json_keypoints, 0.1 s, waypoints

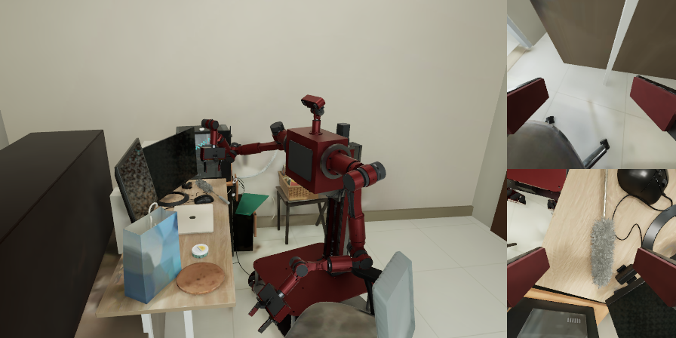R 453 -507 133, 13 11 -99, 97 18 14, 92. L 563 420 -223, 74 1 -67, 0 -100 -1, 92. Base. Camera 1022 1422 866, -38 -86 -34, -91 41 0
{"right": {"points": [438.3, -519.7, 251.1, 399.0, -517.0, 124.7, 507.9, -496.6, 140.9]}, "left": {"points": [474.1, 419.0, -142.3, 562.9, 364.2, -223.8, 562.7, 476.1, -222.5]}, "base": [0.0, 0.0, 0.000]}

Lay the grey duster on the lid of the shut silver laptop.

{"right": {"points": [460.5, -518.5, 231.1, 421.4, -515.9, 104.7, 530.2, -495.7, 120.9]}, "left": {"points": [474.1, 419.1, -142.3, 562.9, 364.3, -223.8, 562.7, 476.2, -222.5]}, "base": [-0.1, 0.0, 0.000]}
